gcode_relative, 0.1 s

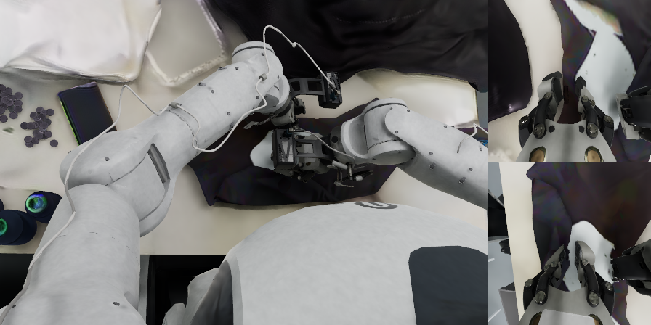R 250 -97 41, -11 54 -83, 99 -2 -15, 18. L 354 -146 20, -7 -61 -79, -99 -3 11, 24. Camera 110 203 858, 17 -26 -95, -3 -96 26

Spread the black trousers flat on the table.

T1 G91 G1 X0.0 Y0.0 Z0.0 A0.0 B-0.1 C0.2 S45.4
T2 G91 G1 X0.0 Y0.0 Z0.0 A0.0 B-0.1 C-0.2 S0.0
